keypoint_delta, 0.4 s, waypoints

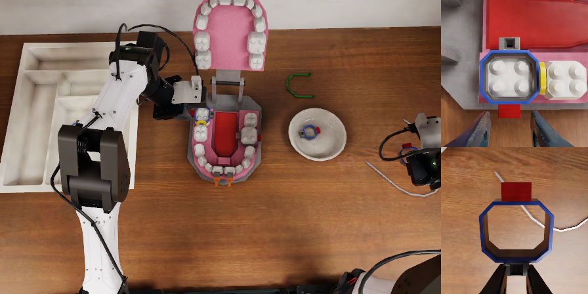R 423 734 235, 6 98 18, 99 -8 12, 15. L -75 823 416, 50 87 -1, -5 1 -100, 32. Camera 906, 1 93 36, 100 -1 0

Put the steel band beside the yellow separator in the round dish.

R500500500515499502485501499 L500503501499501498499502498
